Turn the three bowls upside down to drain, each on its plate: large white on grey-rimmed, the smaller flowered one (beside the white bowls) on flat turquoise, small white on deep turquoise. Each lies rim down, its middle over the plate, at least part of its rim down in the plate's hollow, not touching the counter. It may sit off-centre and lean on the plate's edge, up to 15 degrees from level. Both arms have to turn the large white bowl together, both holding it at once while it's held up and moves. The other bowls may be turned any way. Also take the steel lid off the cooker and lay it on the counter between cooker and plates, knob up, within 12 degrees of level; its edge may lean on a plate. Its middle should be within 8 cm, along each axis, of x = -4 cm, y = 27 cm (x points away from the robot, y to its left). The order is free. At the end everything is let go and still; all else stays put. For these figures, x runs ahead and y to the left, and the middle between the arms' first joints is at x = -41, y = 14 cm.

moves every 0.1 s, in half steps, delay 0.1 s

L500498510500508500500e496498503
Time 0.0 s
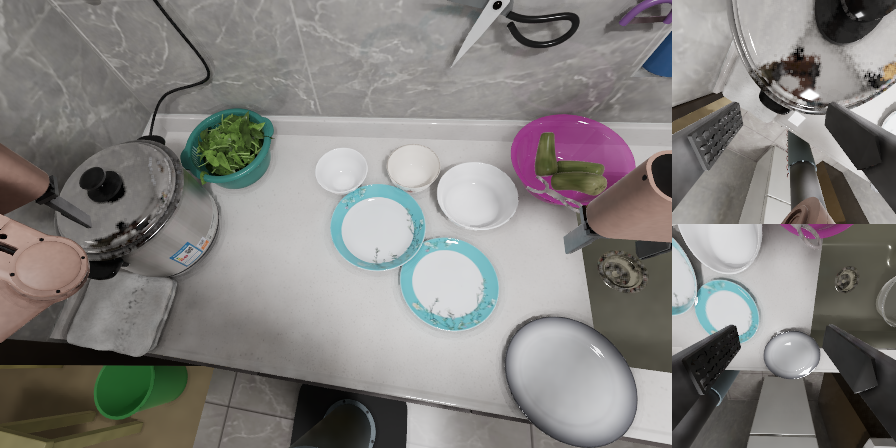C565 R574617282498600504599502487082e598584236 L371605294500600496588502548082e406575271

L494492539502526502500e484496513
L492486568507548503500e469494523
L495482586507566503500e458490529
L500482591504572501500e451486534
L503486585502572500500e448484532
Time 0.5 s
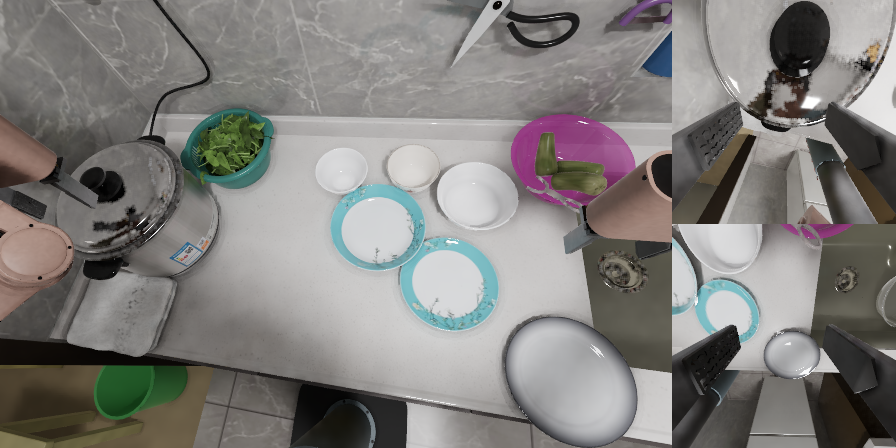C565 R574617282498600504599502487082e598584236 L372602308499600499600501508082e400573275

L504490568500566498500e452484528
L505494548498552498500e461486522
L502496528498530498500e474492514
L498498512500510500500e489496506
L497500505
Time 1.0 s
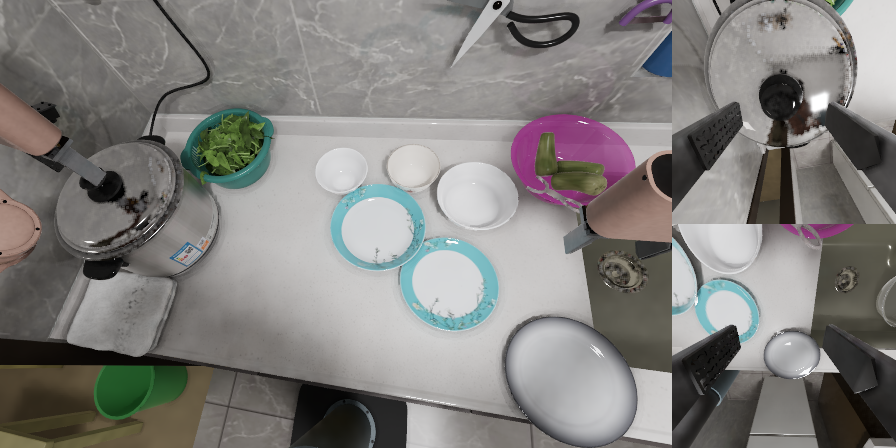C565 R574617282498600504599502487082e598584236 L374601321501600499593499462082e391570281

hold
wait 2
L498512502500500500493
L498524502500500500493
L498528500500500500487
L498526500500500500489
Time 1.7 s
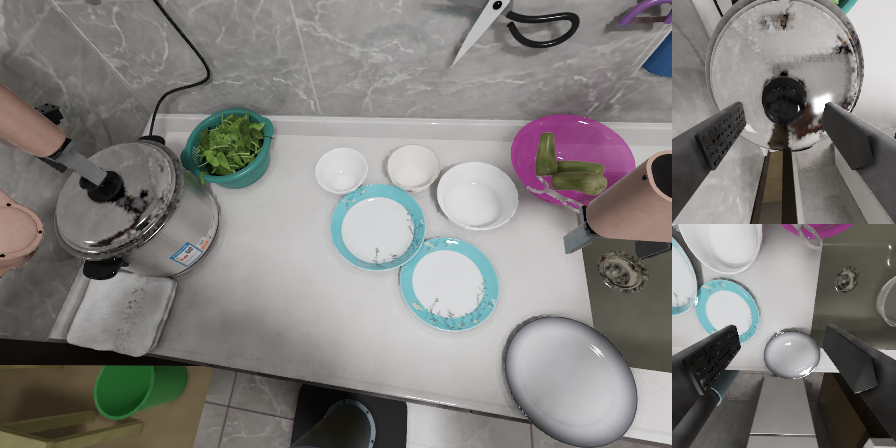C565 R574617282498600504599502487082e598584236 L373603322500600500592500462072e391572280

L498524500e519506489
L500522500e521502491
L502520500
L500518500
L500512500
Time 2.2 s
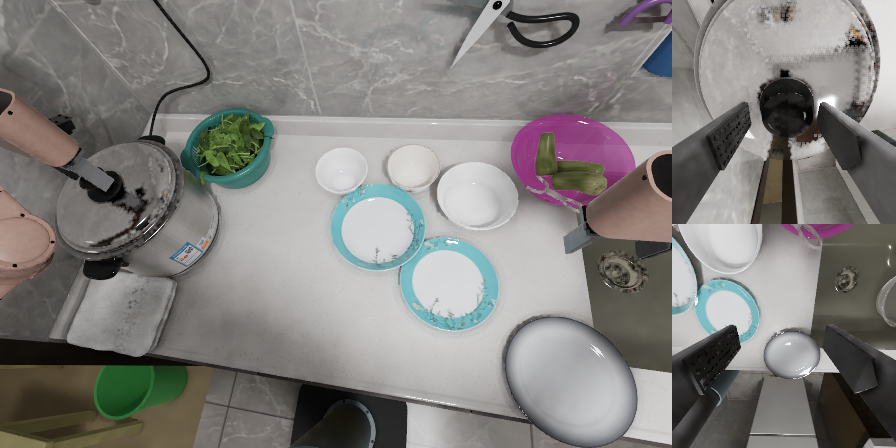C565 R574617282498600504599502487082e598584236 L372609323500600500592500462065e393574278

L500504500500500500493
L500500500500500500493
L500500500500500500485
L500500500500500500485
L498500500500500500485
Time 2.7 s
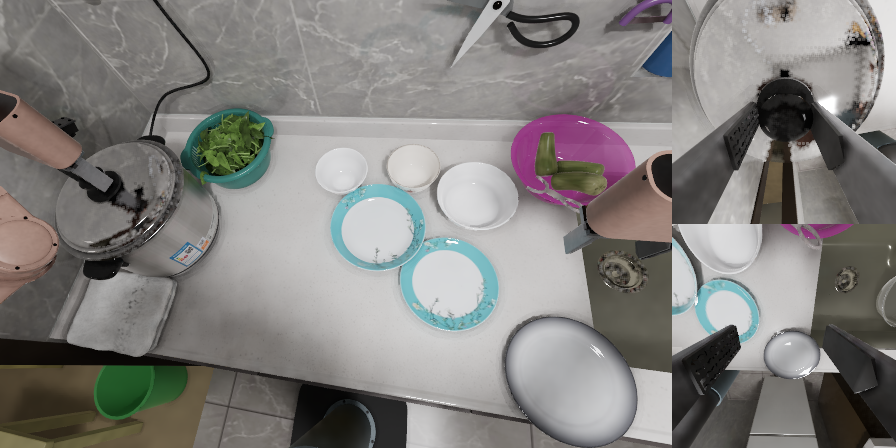C565 R574617282498600504599502487082e598584236 L372610323500600500592500462049e394575277

L498500500500500500485
L500500500500500500493
L500500500500500500493
L500488500500500500493
L500476500
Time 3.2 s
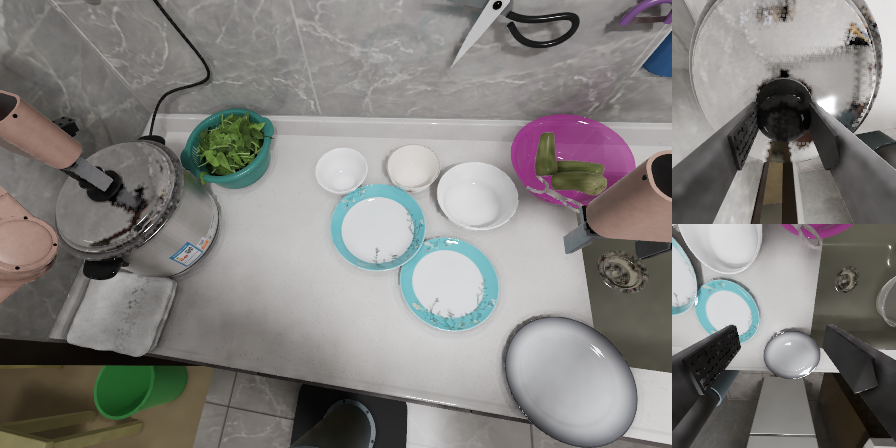C565 R574617282498600504599502487082e598584236 L373610323500600500592500462045e394574278

L500472502
L500472502
L500470500e511472506
L500482500e515478504
L502494502
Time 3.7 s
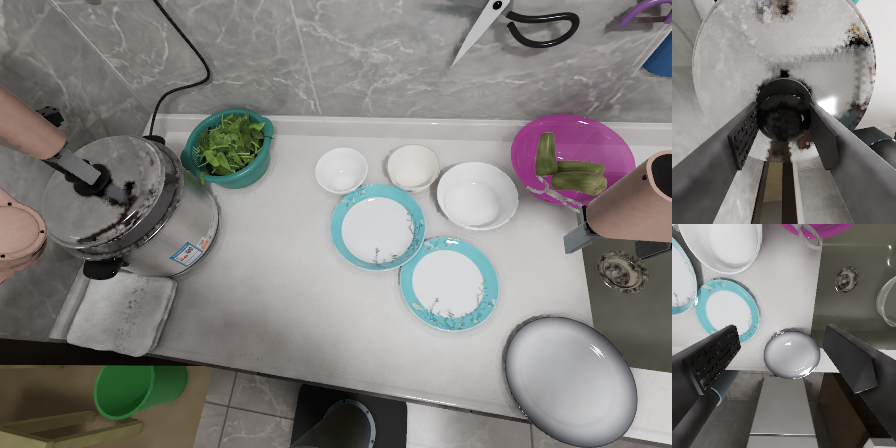C565 R574617282498600504599502487082e598584236 L372604322500600499592500462045e394570279

hold
hold
hold
L509498503502508500490e504500499
L532492511505528505490e513506494
L566486518510552511490e524510486
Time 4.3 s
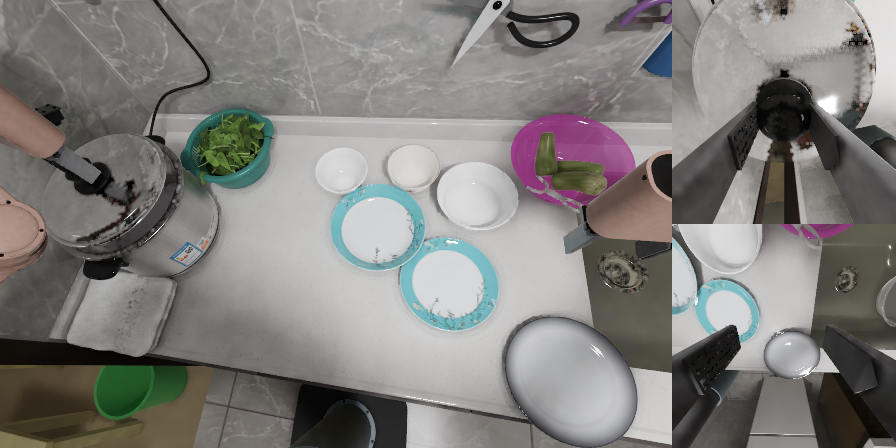C565 R574617282498600504599502487082e598584236 L374603323500600501590501457045e396570279

L600482517514578514490e537516478
L627482509515596518490e544520471
L647486495512608524490e547522466
L659494480508614527490e549522464
L662502459507616529490e547522460
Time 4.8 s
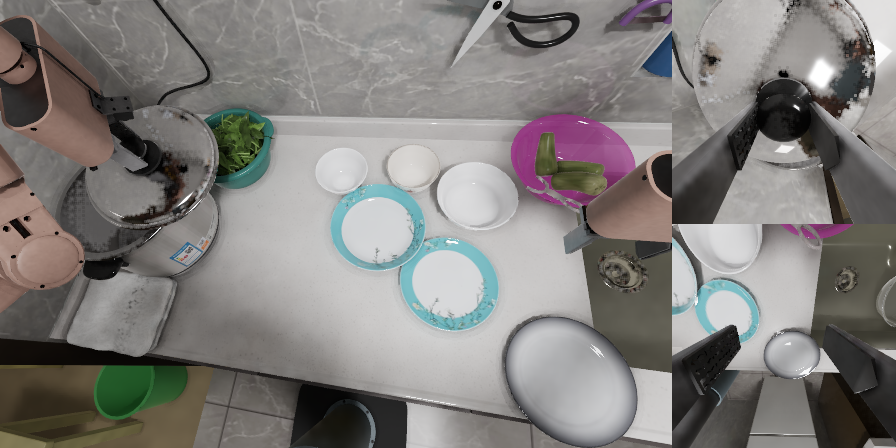C565 R574617282498600504599502487082e598584236 L400598326491598516536518408045e404573273

L651510444503612530490e543522461
L632518435501602530490e537518464
L605520435500584526490e530516469
L577518446499562520490e521512477
L543512467498536512490e512506486
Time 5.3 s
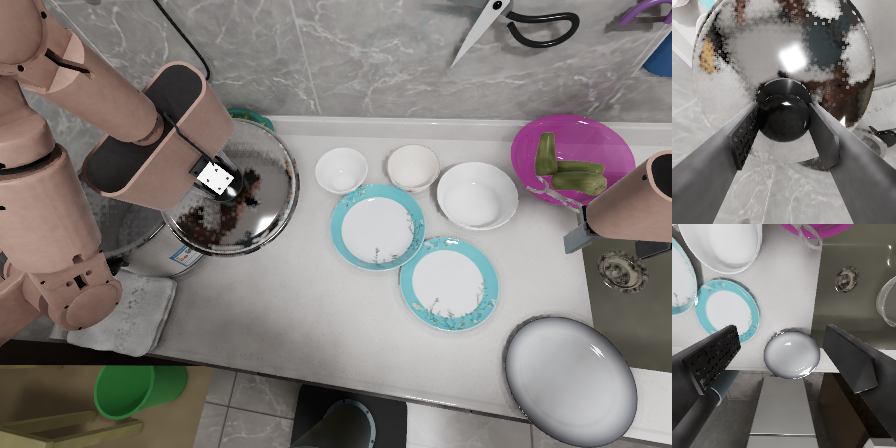C565 R574617282498600504599502487082e598584236 L439601311488595530434515426045e415578264

L516506487499514506490e505502495
L504502497
hold
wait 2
L500508500500502500490e496506501
L502528498496510501490e486518500
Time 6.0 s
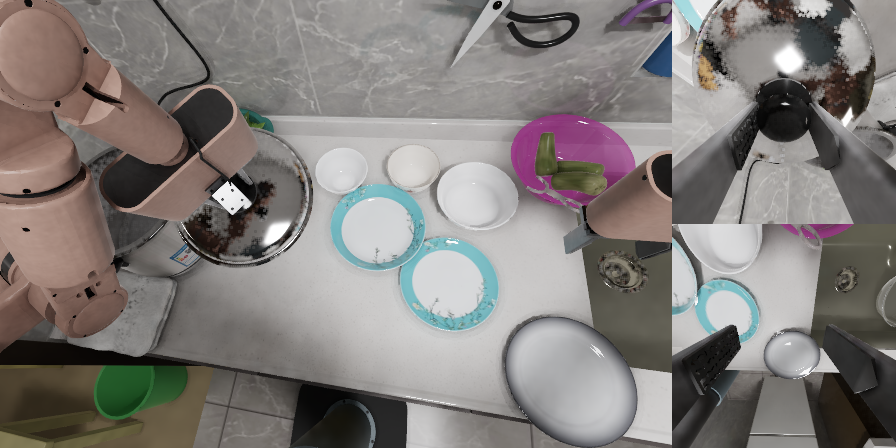C565 R574617282498600504599502487082e598584236 L443602308487594530426511434045e416579262

L505552493492520501490e474532500
L502578486488526500490e460548500
L500598474484532500490e451558495
L498612460480534501490e444562490
L497618444478536499490e439564487
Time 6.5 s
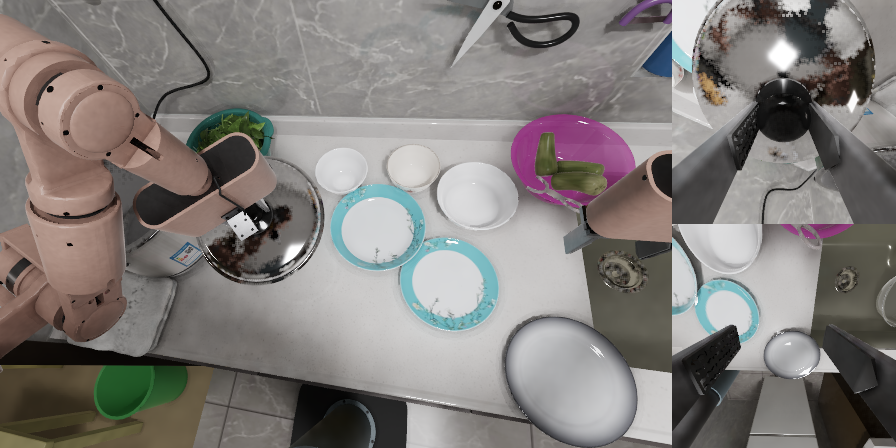C565 R574617282498600504599502487082e598584236 L445621303493597523412505452045e407590261

L494616432475534498490e439562483
L488606425475530498490e442556479
L487590427477526497490e448546480
L487568439482520499490e459534484
L490540461488512500490e476520490
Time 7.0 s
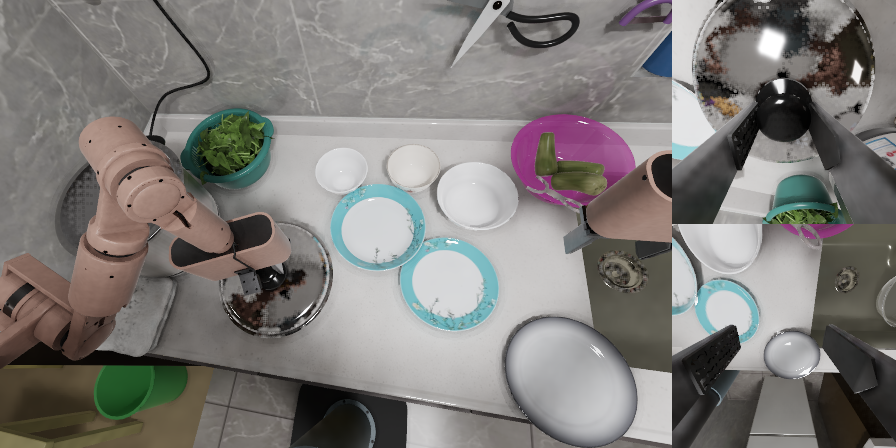C565 R574617282498600504599502487082e598584236 L444647286500600504402501479045e393603257

L496514484496504499490e491508495
hold
hold
hold
hold
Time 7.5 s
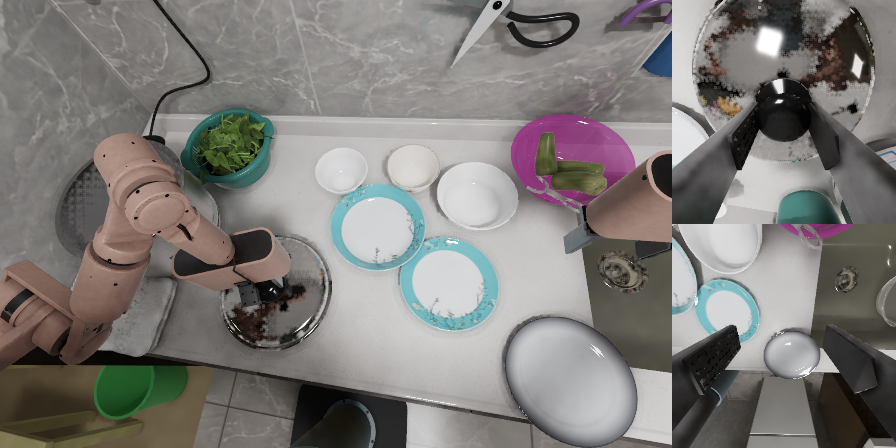C565 R574617282498600504599502487082e598584236 L443650282500600500402500483045e390606256

L500512500
L500524500
L500528498
L500528498
L498520498498500502490
L498514500
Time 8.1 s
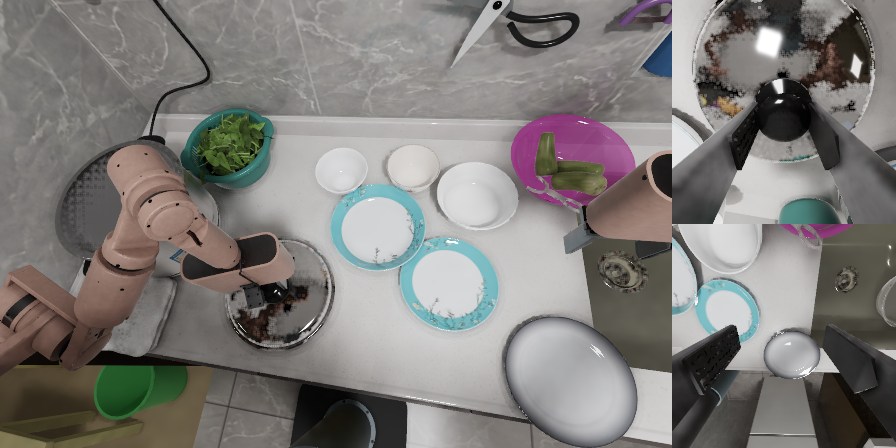C565 R574617282498600504599502487082e598584236 L443656282501600500402501482045e389608254

L500512500
L500508500500500500526
L500502500500500500526e493498507
L500500500500500500510e493498507
hold
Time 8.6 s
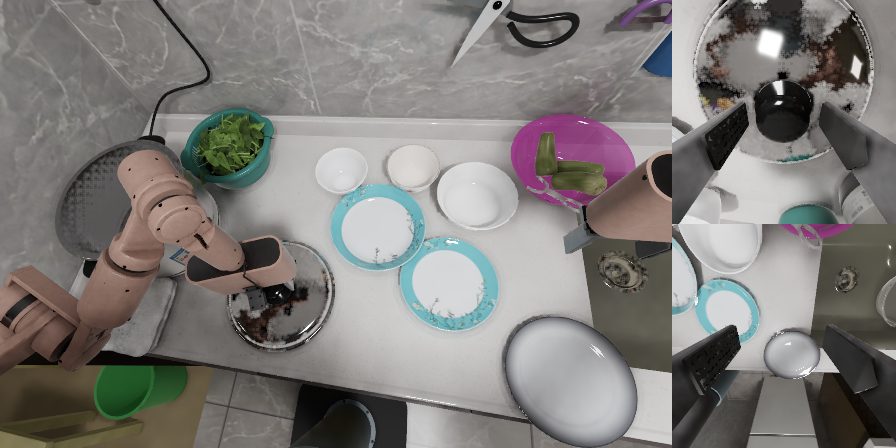C565 R574617282498600504599502487082e598584236 L443658282500600500402500482070e389608254

hold
hold
L500488500
L498476500
L500472500
L500472502
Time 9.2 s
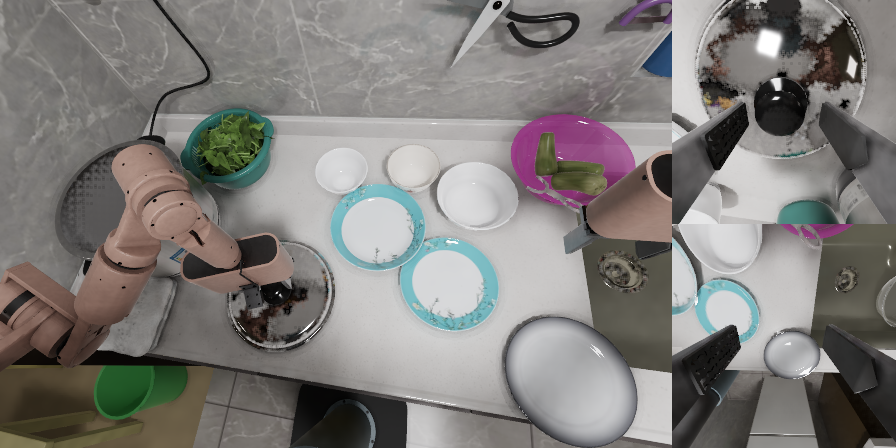C565 R574617282498600504599502487082e598584236 L442655282499600500402499482070e389607255

L502470500
L502470500
L502476502
L500488502e496490513
L500496500e493494509
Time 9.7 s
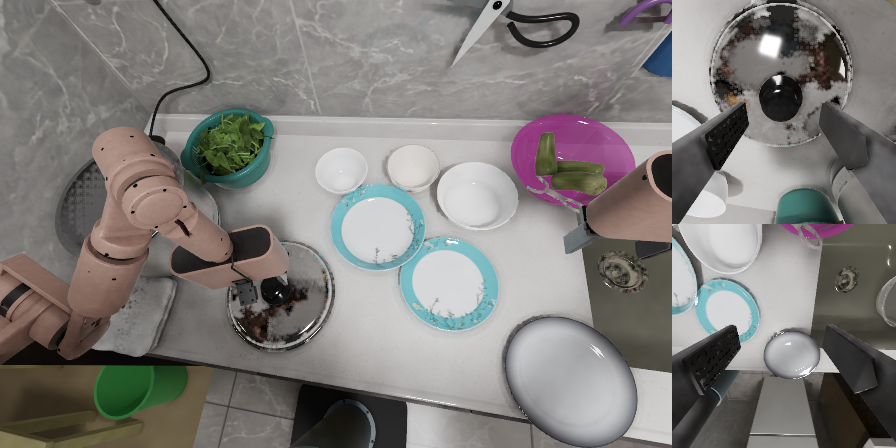C565 R574617282498600504599502487082e598584236 L442649282500600500402500482070e390605258

hold
hold
hold
R488508512503508506500e490510500
R456526545511526519500e461538498
R423550579517552534500e426570493
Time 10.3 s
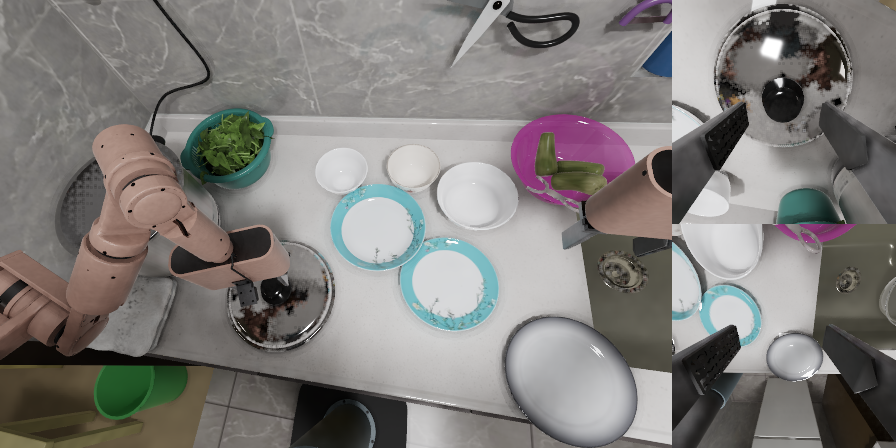C565 R573618285495600507598506481082e595587235 L443648282500600499402500483070e390604259

R411570593517574544500e396592480
R422588587512588551500e379600464
R449606565502596550500e375594451
R479618534493592544500e382576445
R497610507489574534500e403556450
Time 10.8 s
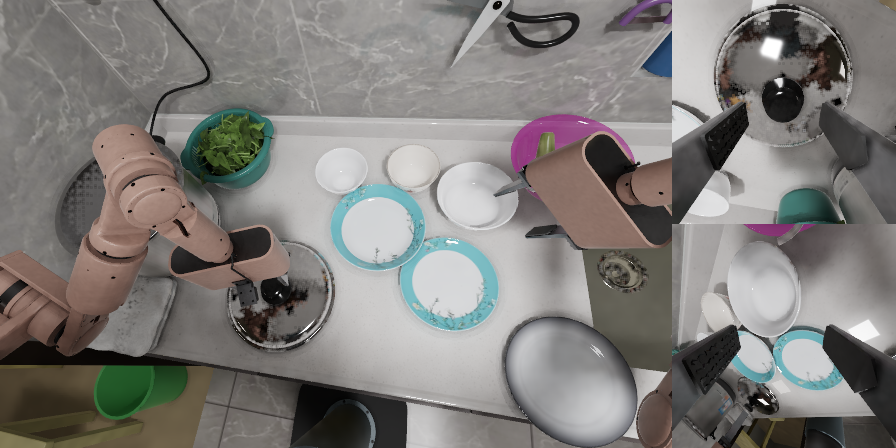C565 R557635306473591530555540427082e571606229 L443648282500600499402500483070e390604259

R501576492489544520500e438532467
R497532492495516509500e476512486
R498504498
hold
hold
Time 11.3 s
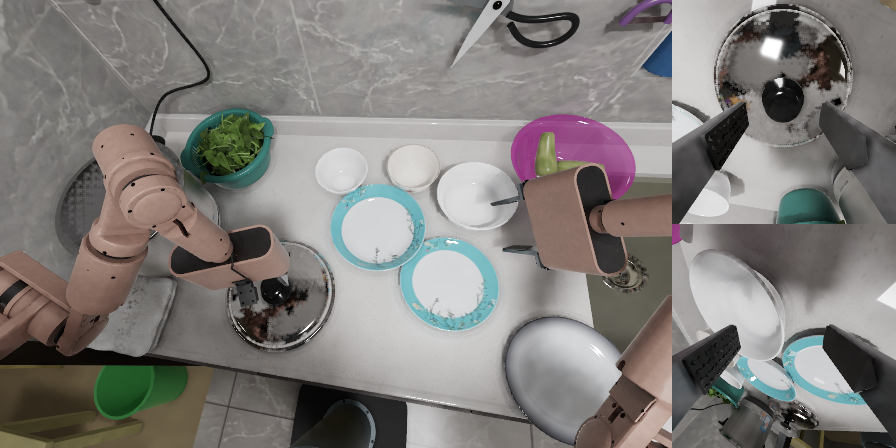C565 R557651306470589535518541411082e558614222 L443648282500600499402500483070e390604259

hold
R494510503500500500491
R488522504500500498491
R484524504500502498482
R490516504498500500482
R493516505498500500482
